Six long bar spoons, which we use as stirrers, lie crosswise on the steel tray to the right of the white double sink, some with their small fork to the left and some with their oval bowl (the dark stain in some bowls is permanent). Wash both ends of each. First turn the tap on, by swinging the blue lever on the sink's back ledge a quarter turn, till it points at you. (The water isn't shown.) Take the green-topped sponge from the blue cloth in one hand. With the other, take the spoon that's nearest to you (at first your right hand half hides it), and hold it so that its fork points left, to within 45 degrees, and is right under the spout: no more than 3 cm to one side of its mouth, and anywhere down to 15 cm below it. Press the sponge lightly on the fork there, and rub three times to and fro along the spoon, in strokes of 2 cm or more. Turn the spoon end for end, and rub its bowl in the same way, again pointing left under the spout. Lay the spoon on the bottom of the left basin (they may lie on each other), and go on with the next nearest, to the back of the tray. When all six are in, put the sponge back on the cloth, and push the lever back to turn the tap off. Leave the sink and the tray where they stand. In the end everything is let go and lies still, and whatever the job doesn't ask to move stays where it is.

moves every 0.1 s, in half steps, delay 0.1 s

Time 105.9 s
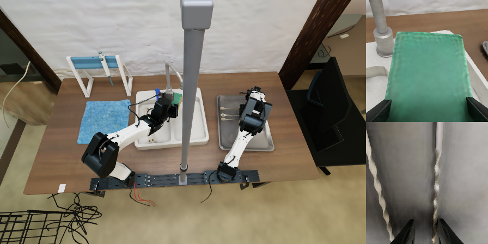C562 R592746389500600500494500400023 L483700386535551579594482470056

R497540490496500502494 L498506500
R497538490496500502481 L500504498
R496538494498500502483 L500504498
R496538494 L500504498
R495538490 L500504498
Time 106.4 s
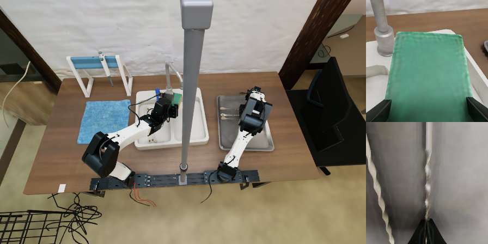C562 R593746389500600500494500400005 L483701386534551579594482471056

R495538488 L500504498
R495520488 L500504498
R495502488 L500504498
R489462487496496502497 L500504498
R485422489498492502497 L500504498
R459382486498468502497 L500504498
R437348487502448500497
R409350487502412500497 L500504498
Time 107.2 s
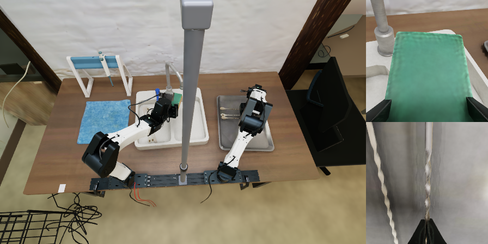C562 R591738388499600498499498400005 L483701386534551579594482471056

R388370490500384500497 L500504498
R388410490496364502497 L500504498
R396438489492356502497
R406454491494354500497
R408458497498350500497
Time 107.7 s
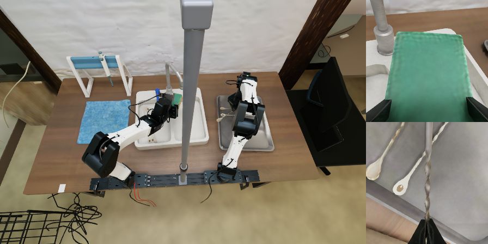C562 R572720390500600499565499424005 L483701386534551579594482471056

R410460503502350500497
R412458507502348502497
R413458510504348502497
R413462510502348502497
R412474505498348500497
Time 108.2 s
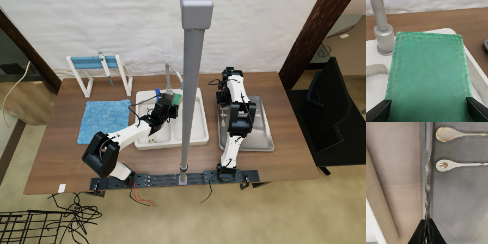C562 R554714394500600500600500505005 L483701386534552579594482471056

R412480505496348500497
R412486505494348500497
R412488503494348500497
R412486501494348500497
R412486500494346500497
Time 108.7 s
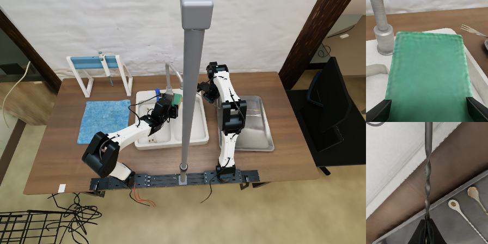C562 R536710398500600502556498583005 L483701386534552579594482471056

R440490495492388500497
R469496488492430500497
R491500482490466499497
R499502482492482502497
R497502486494490502497
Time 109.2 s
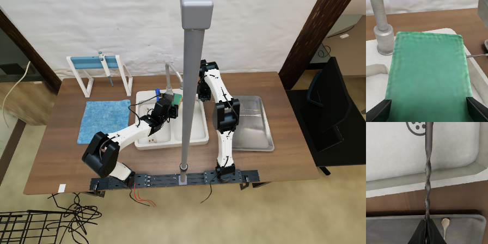C562 R526709399501600502505498600005 L483701386534552579594482471056

R497502488494492502497
R497502488494494502497
R497502488494496502497
R497502488494496502497
R497502488494496502497
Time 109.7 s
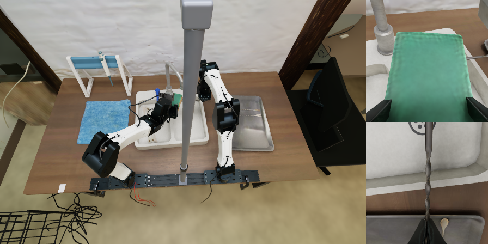C562 R526709399501600502503498600005 L483701386534552579594482471056

R497502488494496502497
R497502488494496502497
R497502488494496502497
R497502490494498502497
R496502492
R494500496
R494498498
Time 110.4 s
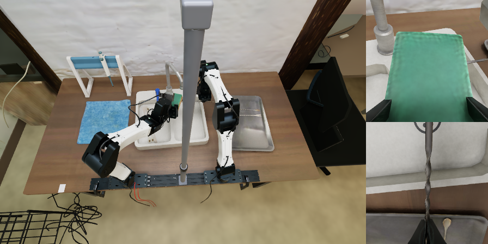C562 R527709397501600499502501600005 L483701386534552579594482471056

R494498498
R494498498
R494498498
R494500498
R494500498
R494498498
R494498498
R494498498
R494498498 L524540499500498502490
R494498498 L548582496500496504490
R494500500 L578582494
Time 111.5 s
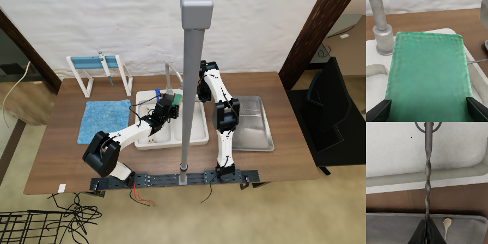C562 R527709397501600499502501600005 L485704386534552579594483471056

R494498500 L590554497
R486494497502498508496 L536524500
R480488497503498512497 L484520499
R468488494501496514497 L442520495494506498490
R468488496503496514497 L420522492494508500490
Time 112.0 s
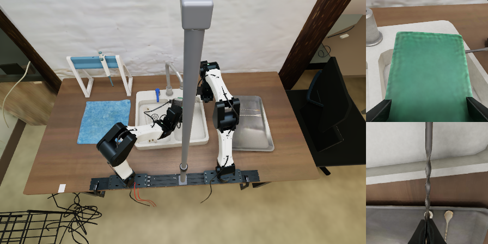C562 R531710398506600498503502600005 L492712386530549582595484475056

R474488497503498512497 L464520492492506506490
R484488499503498510497 L520518491491506510490
R488488497504498508497 L569514487491506510490
R488488497504500506497 L593512487492506508490
R488488497504500506497 L535518488490506507490
